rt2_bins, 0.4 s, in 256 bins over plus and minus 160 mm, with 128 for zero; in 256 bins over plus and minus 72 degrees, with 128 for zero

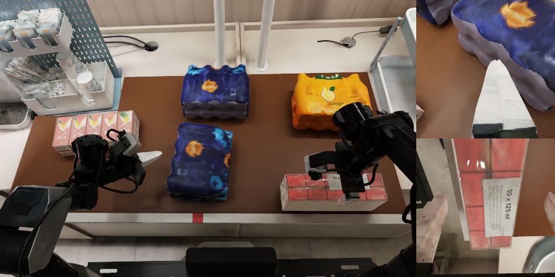R 242 -279 167, 1 3 -100, 100 -4 1, 97. L 333 181 166, 51 -72 -47, -82 -58 0, 0. Camera -23 3 908, 47 4 -88, -1 -100 -6

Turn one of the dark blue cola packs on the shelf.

0 146 190 143 157 121 121 1 128 128 129 128 128 128 255
